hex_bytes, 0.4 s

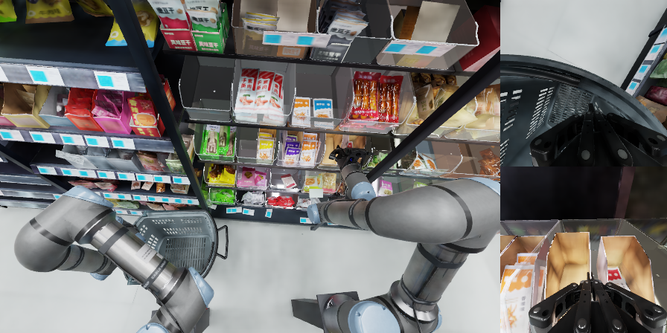R 447 768 582, 6 34 94, 100 0 -6, 2. L -579 1264 266, 0 100 0, -42 0 91, 0. Camera 1629, 3 85 52, 100 -4 0

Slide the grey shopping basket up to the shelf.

91780877F800800800FED8A088D7F87FE8017C7FF7
